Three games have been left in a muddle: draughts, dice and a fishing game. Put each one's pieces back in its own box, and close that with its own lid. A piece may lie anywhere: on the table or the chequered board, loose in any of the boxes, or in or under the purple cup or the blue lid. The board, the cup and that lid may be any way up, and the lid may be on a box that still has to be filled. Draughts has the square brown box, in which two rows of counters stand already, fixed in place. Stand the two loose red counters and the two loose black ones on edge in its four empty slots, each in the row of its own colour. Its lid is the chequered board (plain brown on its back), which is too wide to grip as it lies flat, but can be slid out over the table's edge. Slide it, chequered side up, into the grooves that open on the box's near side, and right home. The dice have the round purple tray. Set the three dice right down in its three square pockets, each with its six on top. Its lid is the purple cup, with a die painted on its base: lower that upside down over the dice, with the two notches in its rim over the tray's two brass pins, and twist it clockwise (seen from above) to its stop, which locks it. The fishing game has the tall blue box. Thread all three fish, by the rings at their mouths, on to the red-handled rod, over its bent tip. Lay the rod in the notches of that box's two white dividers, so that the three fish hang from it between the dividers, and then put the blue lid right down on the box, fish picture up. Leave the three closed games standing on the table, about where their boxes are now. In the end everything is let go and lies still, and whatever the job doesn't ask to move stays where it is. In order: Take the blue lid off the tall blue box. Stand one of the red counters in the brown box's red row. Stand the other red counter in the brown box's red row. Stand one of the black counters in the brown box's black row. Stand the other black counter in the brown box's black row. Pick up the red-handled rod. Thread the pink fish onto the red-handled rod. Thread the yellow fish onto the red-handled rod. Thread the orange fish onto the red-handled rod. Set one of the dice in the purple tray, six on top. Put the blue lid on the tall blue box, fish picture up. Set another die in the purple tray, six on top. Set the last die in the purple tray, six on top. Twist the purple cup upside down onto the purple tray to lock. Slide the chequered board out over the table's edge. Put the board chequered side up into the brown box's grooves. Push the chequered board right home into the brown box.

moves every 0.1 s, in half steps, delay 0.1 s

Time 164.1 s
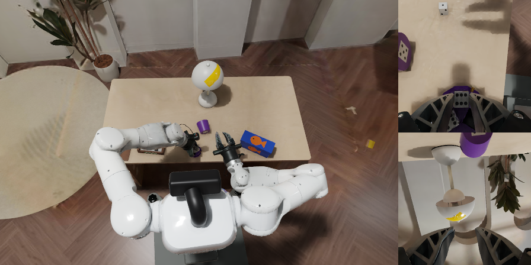C562 R530773397468495595406488468033e608726319 L500808389545589506523495403017e420702346

L498508508
L498510500
L500508502
L502506502
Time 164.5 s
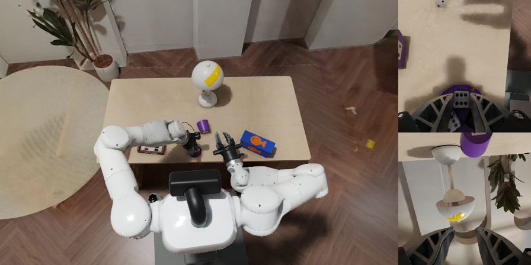C562 R530773397468495595406488468033e608726319 L500810390544590506523495403017e423703347

L502504504504500498490
L502502502506500494490
L500504498515500491490
L496508494521500487490
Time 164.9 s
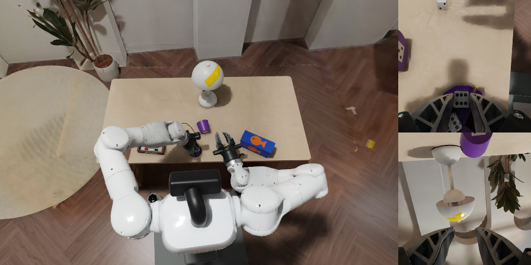C562 R530773397468495595406488468033e608726319 L501810391547587512523501403017e422704346

L497508488510500493490
L497504490
hold
hold
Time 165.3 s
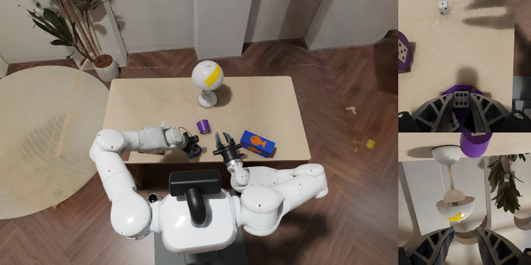C562 R530773397468495595406488468033e608726319 L500811390550585517523505403017e419705344

L500500498500500500514
L500498498500500500510
L500498498500500500506
hold
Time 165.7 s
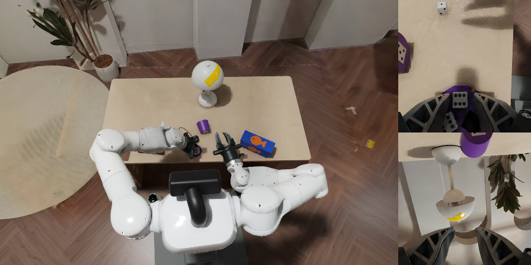C562 R530773397468495595406488468033e608726318 L501811390550585516523505403027e418705344

hold
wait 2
R515498483 L496472502
R532494466 L492444500
R541496454 L521442515500498496500
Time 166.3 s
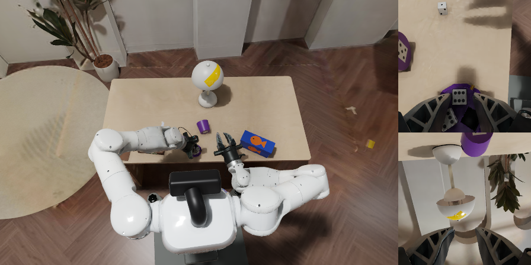C562 R534772393468495595406489468033e611724315 L500805390550585517524505403027e418703344

R541496452 L550458527500498494500
R534496462 L555474525500498494500
R532496464 L556486527
R532494460e519480457 L562496530500498496500
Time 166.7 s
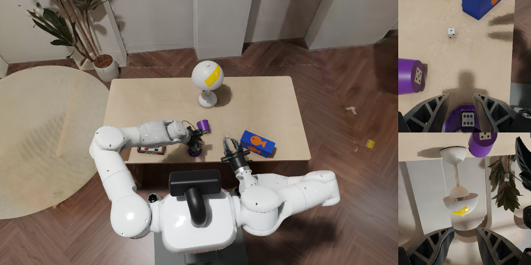C562 R540771386468495595406489468033e615720309 L508800395552584518526504403027e422701346

R532498460e519480457 L566496528500498494500
R519498479 L562502528498496496500
R504500494 L566506530498496496500
L566506528500498496500e551534513
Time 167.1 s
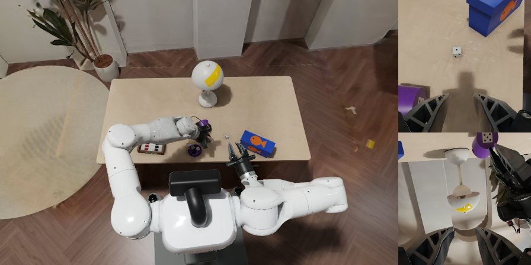C562 R544771381468496595406489468033e617717304 L523800402554582519528503404027e433706350

L564514528500496496500e554540509
L563518526498496494500
L555518521498498494500
L537510518
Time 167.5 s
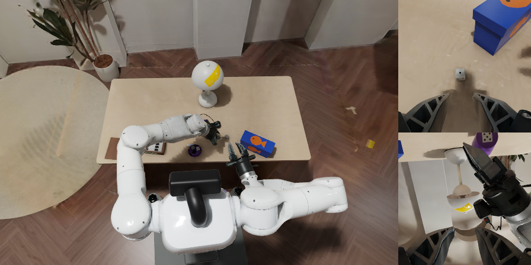C562 R544771381468496595406489468033e617717304 L533803407556580520530502405027e442711351

L527514512
L526520508498498498500
L522522505
L518518503
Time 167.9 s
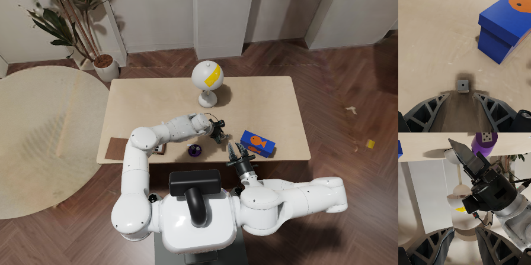C562 R544771381468495595406488468033e617717304 L537806409557580520531501405027e448715351

L514514503
L514514501500500498500
L512514501
L512514501
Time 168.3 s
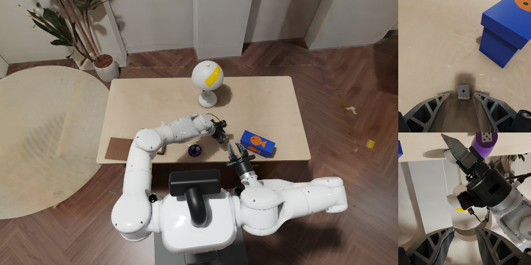C562 R544771381468495595406488468033e617717304 L540808410557579520532501405027e451717351

L512512501
Re503502490 L508508498
Re503502490 L504506498
L502504498
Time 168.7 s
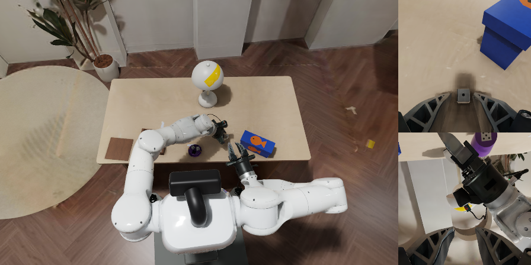C562 R544771381468495595406488468033e617718303 L541809411557579520532501405027e453718351

L502502496
L504502496
L504502496
L502502498
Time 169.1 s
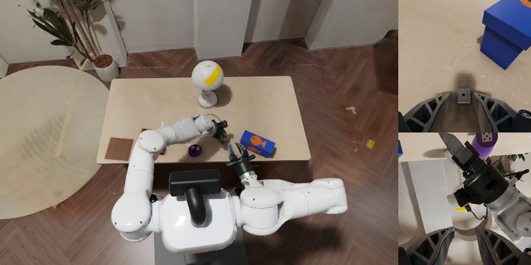C562 R544771381468495595406488468033e617718303 L541809410557579520532501405027e453719351

hold
L502508500
L504514500
L506518498500498498500
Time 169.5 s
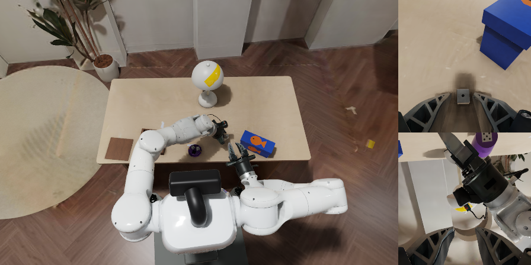C562 R544771381468495595406488468033e617718303 L542811410558579520532501405027e454720350

L504514500
L504514500
L504512502
L504512500
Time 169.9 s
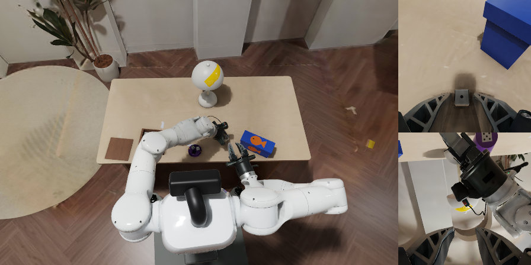C562 R544771381468495595406488468033e617718303 L542814410558579521533501405027e456722350

L502506502
hold
hold
hold
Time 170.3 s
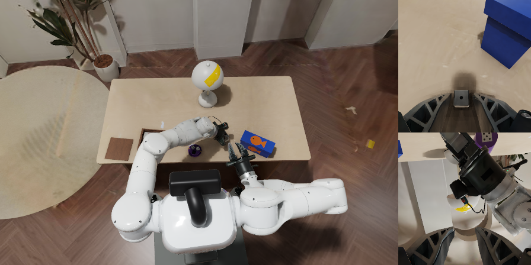C562 R544771381468495595406488468033e617718303 L543814411558579521533501405027e457722349

L500500500500500500482
L500500500500500500482
L500500500500500500491
L500500500500500500492
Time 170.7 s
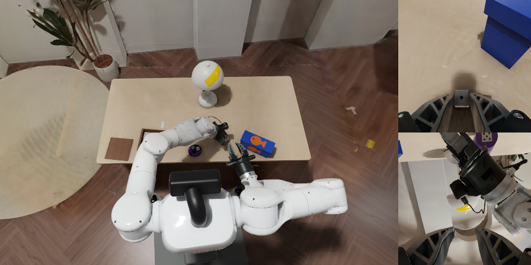C562 R544771381468495595406488468033e617718303 L543814411558579521533501405017e456721350

L500500500500500500492
L500500500500500500492
L498474500496500498490
L498446498492498494490
L490438503483494483490
L482446499475492476490
L470460500471488474490
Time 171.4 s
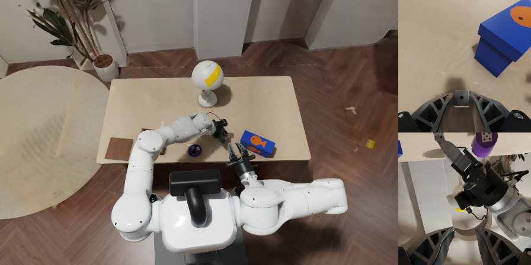C562 R544771381468495595406488468033e617718303 L541804409567573511535483408017e449719350

L468462498471490474490
L464468494471490474490
L460470496471488474490
L460472494471488474490
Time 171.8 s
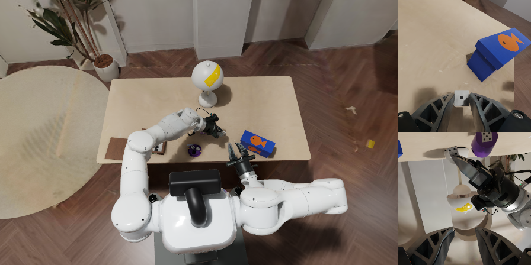C562 R544771381468495595406488468033e617718303 L535798407578563503535460415017e442720349

L460472492471490474490
L458474494471490474490
L458476495471490474490
R476502507502486494500 L458476494471490476490
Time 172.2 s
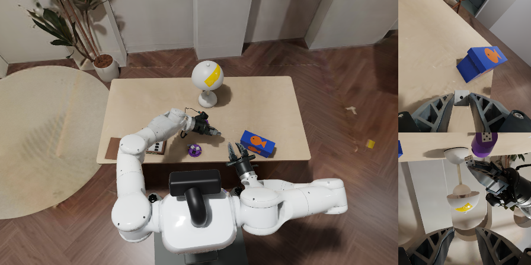C562 R543771381466496594407489466033e617718303 L527791404589544496529435430017e435724347

R453506515505474488500 L458478495471488476490
R449506523509470487500 L458476495471488474490
R447508521509470488500e494516508 L458478494471490474490
R447508521507470486500e493516510 L456476493471490474490
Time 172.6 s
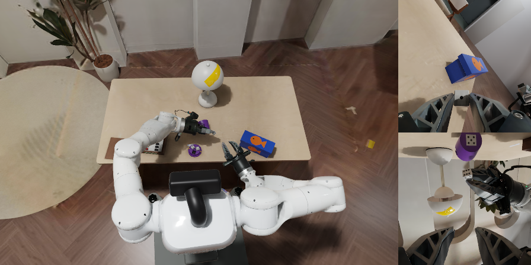C562 R532773384446496584416500446033e616719306 L519786402596526494519418447017e430728344

R449508521507470486500 L456476493471490474490
R448506525509470488500 L456478493471490474490
R448504527509470488500 L458478494471490476490
R450502525509472488500 L460478494471490476490
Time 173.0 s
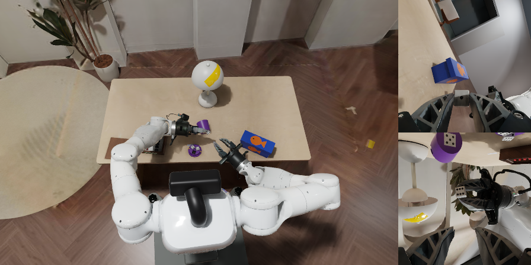C562 R522775387430498571429508430033e614721309 L512782401599510497508407464017e427731341

R458500526509476488500 L466478494475490478490
R467498522506482492500 L474486494481494485490
R475496521504490496500 L480486497487496487490
R479498517502494496500 L484488499491496489490
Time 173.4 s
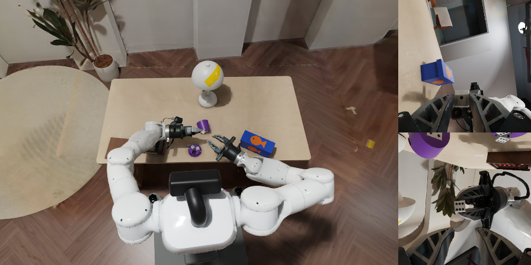C562 R514776391421500561440515422033e612723314 L506778399600496501496403478017e423734338

R481498513502494498500 L486490499490496491490
R485496511e494512504 L488490499492496494490
R485496511502496498500e494512502 L490490499494498494490
R485500509 L490492499492498494490
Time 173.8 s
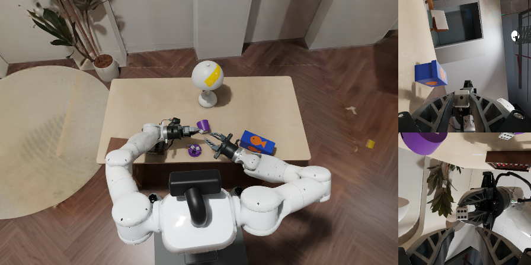C562 R512775393419501559442516420033e610725315 L504777399600492503493402482017e422735337

R485498509502496498500 L490492499492498494490
R488500507 L490494499494498496490
R494498506 L494494502
R496498502 L498496502
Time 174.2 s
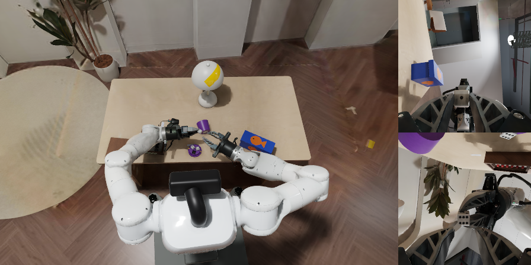C562 R510776395418501557444517419033e609726317 L503776399599489504490402486017e421735336

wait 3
R490498507
R481498513
R481498515
R485498513
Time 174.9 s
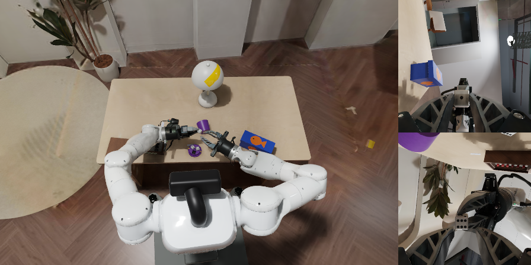C562 R507775396418501557444518419033e608727318 L503775399599489504490401486017e421735336

R492500508
R494498508
R491500510
R487498511
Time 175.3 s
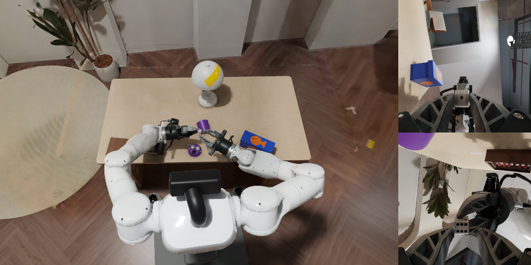C562 R504776398418501557444518419033e607728320 L503775399599489504490401486017e421735336

R489500509
R496498508
R500500504
hold
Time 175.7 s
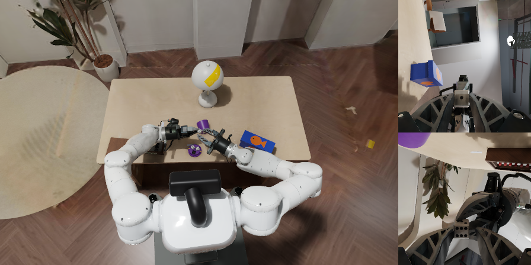C562 R503776399418501557444518419033e606729321 L503775399599489504490401486017e421735336

hold
hold
R500498502500500498475
R500498502500500498475
R500498500502500500487
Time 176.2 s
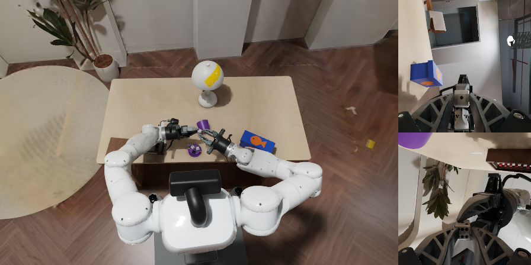C562 R503776399418502557444518419017e606729321 L503775399599489504490401486017e421735336

R500498498502500500493
R500498498500500500492
R498500500500500500493
L498500500500500500518
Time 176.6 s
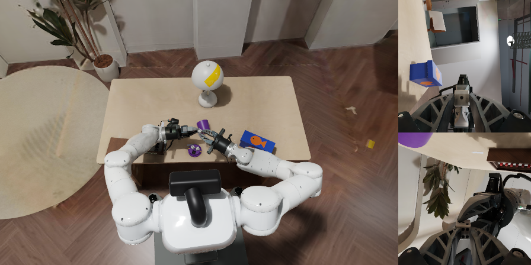C562 R503775399418501557444518419017e606729321 L503775399599489504490401486019e421735336

L498500500500500500518
L500500500500500500513
hold
hold
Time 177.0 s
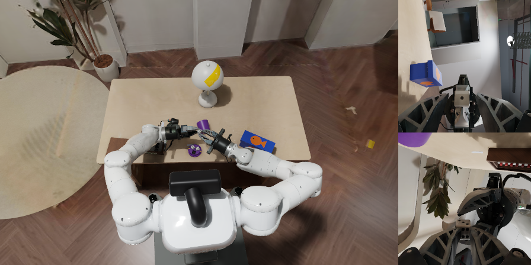C562 R503775399418501557444518419017e606728320 L503775399599489504490401486034e420735336

hold
R520500499494500492490 L472504498
R540500500491498483490 L442506497
R532504498489498479490 L426498498
R511512491485498477490 L428484496
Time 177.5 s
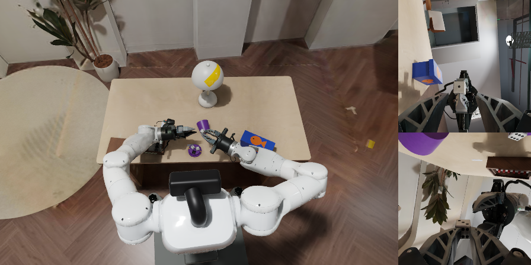C562 R509776399418513556446519418017e609724319 L494776398599489504490401486034e418734335

R499512486487498481490 L444476497
R497510488489498481490 L450466495
R493516488487498477490 L452454491
R491512487487496479490 L450450493
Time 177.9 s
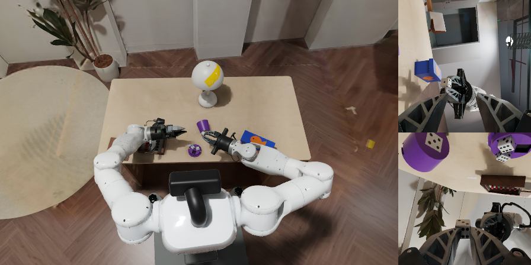C562 R508780397421531553450520415017e611720318 L482769397599489505490401487034e410729332

R489512487487496479490 L450452493
R489514487485498475490 L448452491
R487510489487498481490 L456460493
R483510489487496479490 L480478497
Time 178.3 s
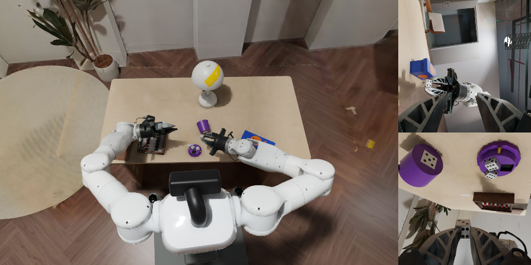C562 R506784394428551547455518412017e610718321 L472760396599489505490401486034e403724328

R483518487484496471490 L500492498
R477514485482496469490 L504498498
R477514487482496469490
R479516489482496471490
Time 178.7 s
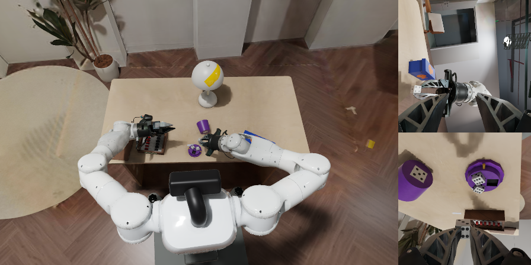C562 R503789391440570539461516410017e606718327 L472760396599489505490401486034e402723328

R479518489482496471490
R483520491482496469490
R481518491482496469490
R483520491482496469490
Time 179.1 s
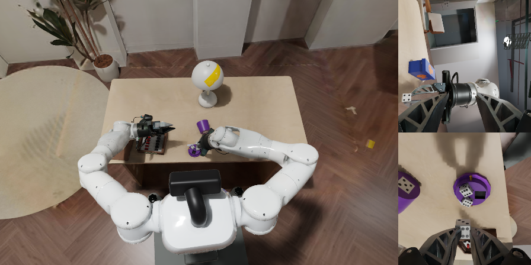C562 R499794388459588525467511406017e594718339 L472760396599489505490401486034e402723328

R483522491480496467490
R485524491480496467490
R484524493482496469490e408418571
R498526502484496465490
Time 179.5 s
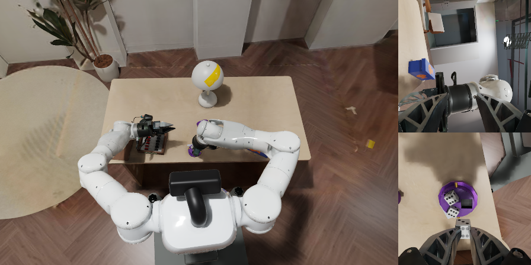C562 R495799385477597510471503404017e580712349 L472760396599489505490401486034e402723328

R504524506486496465490
R504516504491498477490e424444526
R508514506497500486490
R510516505497500490490
